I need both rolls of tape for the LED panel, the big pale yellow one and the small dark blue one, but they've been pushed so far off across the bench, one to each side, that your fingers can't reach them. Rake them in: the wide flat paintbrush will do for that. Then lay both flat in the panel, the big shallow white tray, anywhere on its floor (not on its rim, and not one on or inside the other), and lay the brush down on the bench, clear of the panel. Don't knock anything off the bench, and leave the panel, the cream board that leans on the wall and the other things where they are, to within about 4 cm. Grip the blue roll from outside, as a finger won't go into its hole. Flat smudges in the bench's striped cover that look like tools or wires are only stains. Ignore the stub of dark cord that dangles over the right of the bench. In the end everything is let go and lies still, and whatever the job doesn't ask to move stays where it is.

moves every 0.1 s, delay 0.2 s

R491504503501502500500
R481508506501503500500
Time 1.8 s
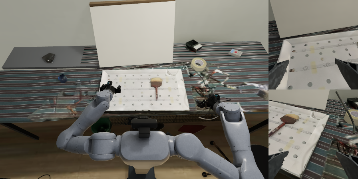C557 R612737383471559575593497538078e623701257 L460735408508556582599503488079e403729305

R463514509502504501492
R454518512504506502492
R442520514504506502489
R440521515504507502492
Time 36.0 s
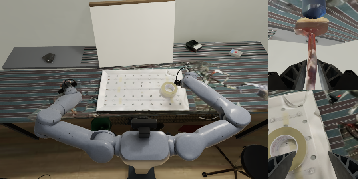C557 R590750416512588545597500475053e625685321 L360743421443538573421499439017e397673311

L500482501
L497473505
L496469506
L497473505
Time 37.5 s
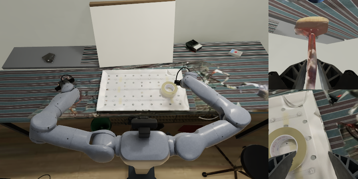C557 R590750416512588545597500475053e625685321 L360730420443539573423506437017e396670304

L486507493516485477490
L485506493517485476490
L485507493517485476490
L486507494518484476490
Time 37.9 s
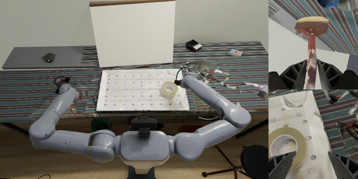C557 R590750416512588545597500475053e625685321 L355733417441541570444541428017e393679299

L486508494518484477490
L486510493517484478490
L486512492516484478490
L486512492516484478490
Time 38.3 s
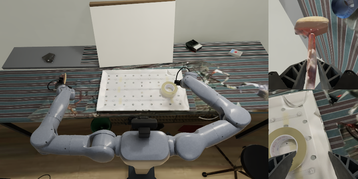C557 R590750416512588545597500475053e625685321 L349736414439543567480573435017e391690296

L485513492516484479490
L485514493516484480490
L485515492517483480490
L485515492516483480490
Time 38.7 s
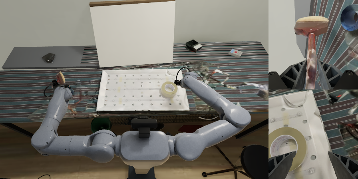C557 R590750416512588545597500475053e625685321 L344741411438546564521588457017e391692295

L485517492516483480490
L485516493517483481490
L486519492516483481490
L486520492516482481490
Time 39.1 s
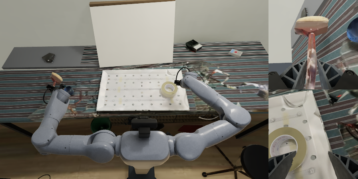C557 R590750416512588545597500475053e625685321 L338747408437549561555583491017e391691296

L485520493516482482490
L485522493516483483490
L485524492517482483490
L485525491517482482490
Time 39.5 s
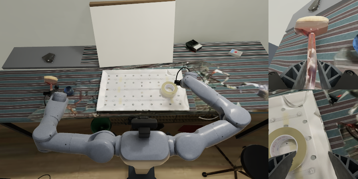C557 R590750416512588545597500475053e625685321 L334755406436551557573564524017e392689299

L486525492516482483490
L485526492516481483490
L487529493515483484490
L487532492514484486490
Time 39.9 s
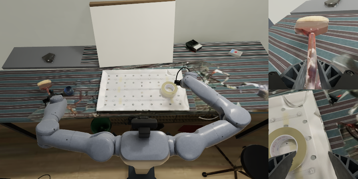C557 R590750416512588545597500475053e625685321 L327766402435554553573526563017e393689305

L491533493509489491490
L495534496504495496490
L498529498
L499523498
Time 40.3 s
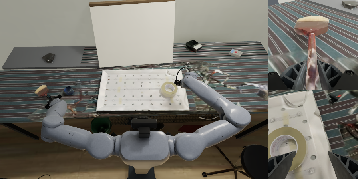C557 R590750416512588545597500475053e625685321 L323778400434556551561500579017e395692313

L499512499499500501519
L499504499499500501519
L500500500500500500514e498502496
hold
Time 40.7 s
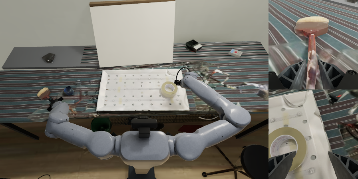C557 R590750416512588545597500475053e625685321 L323785400434556550561500579027e397696318

L499501497
L499501497
hold
hold
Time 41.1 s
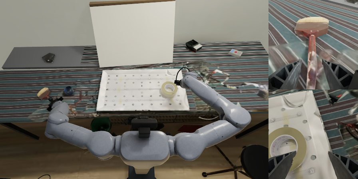C557 R590750416512588545597500475053e625685321 L323785400434556551561500579034e396697317

hold
hold
hold
L501491500
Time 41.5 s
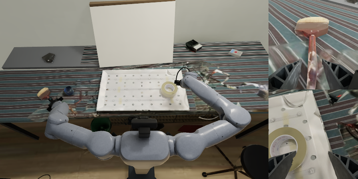C557 R590750416512588545597500475053e625685321 L323785400434556551561500579034e396697316

L501481501
L511468507500501499500
L522461512499502498500
L538471523497505494518
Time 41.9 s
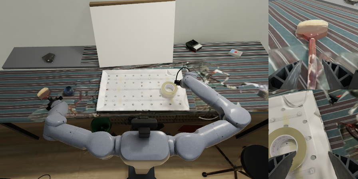C557 R590750416512588545597500475053e625685321 L324780400434557550561502579034e395694314

L549485529494509491518
L552492531492511490522
L550494529492510491514
L541495525493508493516e505498514
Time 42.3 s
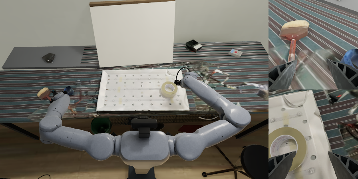C557 R590750416512588545597500475053e625685321 L340773408445567550568502573055e394690310

L534496521494507494510e505501513
L523498513497505495509
L516498509498503497505
L507499504
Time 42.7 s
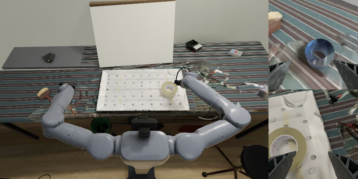C557 R590750416512588545597500475053e625685321 L356771417459577548577501564075e396689316

L502499504
hold
hold
hold
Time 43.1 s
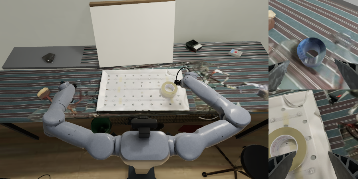C557 R590750416512588545597500475053e625685321 L359771419461579548578500563077e397688317

hold
L494508508
L489516513
L490514509
L492513506
L493513507
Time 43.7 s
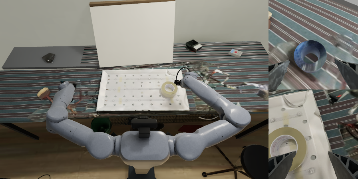C557 R590750416512588545597500475053e625685321 L356775422462579548578499563077e399690323

L493512507
L496507504
L497506503
L497506504
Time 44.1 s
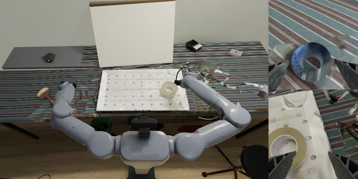C557 R590750416512588545597500475053e625685321 L354779425461579548578500563077e402692328

L497506503
L498505503
L498505503
L498505503
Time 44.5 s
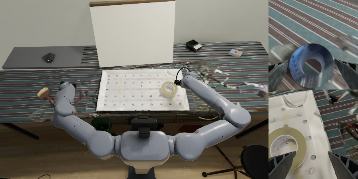C557 R590750416512588545597500475053e625685321 L352781426461579548578500563077e403694330

L498505502
L498504502
L499502501500500500460
L500500500500500500460
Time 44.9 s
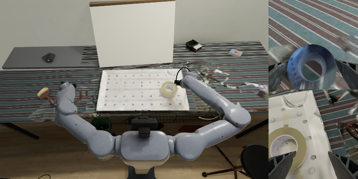C557 R590750416512588545597500475053e625685321 L351783427461579548578500563077e405696333

L500500500500500500460
L500500500500500500460
L500500500500500500460
hold
